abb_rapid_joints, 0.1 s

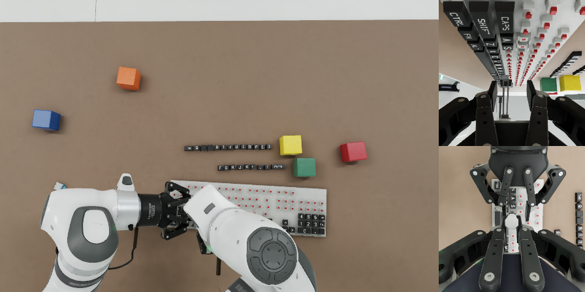R joints 39 -1 8 -127 18 142 -51, 370 55 149, 2 34 -94, 100 -7 0, 15. L joints -11 -4 -18 -146 -82 129 -47, 378 66 76, -6 -82 -57, 100 -7 -1, 41. Camera 457 4 867, 11 0 -99, -1 -100 0
T_ROB_R: MoveAbsJ [39.5,-1.2,7.8,-127.5,18.3,141.6,-50.7], vmax, fine, tool0;
T_ROB_R: g_MoveTo 14.6;
T_ROB_L: MoveAbsJ [-11.3,-4.0,-17.9,-145.8,-82.0,128.8,-46.9], vmax, fine, tool0;
T_ROB_L: g_MoveTo 41.5;

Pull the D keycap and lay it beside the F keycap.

T_ROB_R: g_MoveTo 0.0;
T_ROB_L: MoveAbsJ [-11.4,-5.3,-18.0,-146.8,-82.1,128.8,-47.2], vmax, fine, tool0;
T_ROB_L: g_MoveTo 41.9;
